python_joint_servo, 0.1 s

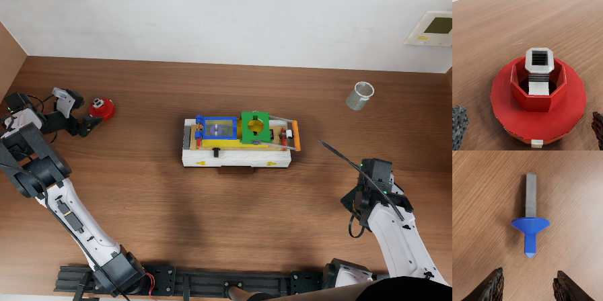R joints -13 65 31 -39 19 36, 193 -348 69, 19 -38 -91, -79 -60 8, 35. L joints 40 148 114 -38 58 71, 497 480 34, 68 -55 -49, -64 -77 -2, 89. Camera -32 33 836, 45 0 -89, 3 -100 2
right.servo_j([-0.230, 1.126, 0.534, -0.686, 0.323, 0.621])
right.gripper.move(0.035)
left.servo_j([0.695, 2.582, 1.987, -0.663, 1.016, 1.238])
left.gripper.move(0.089)

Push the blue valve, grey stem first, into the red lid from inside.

right.gripper.move(0.036)
left.servo_j([0.685, 2.584, 1.967, -0.643, 1.013, 1.216])
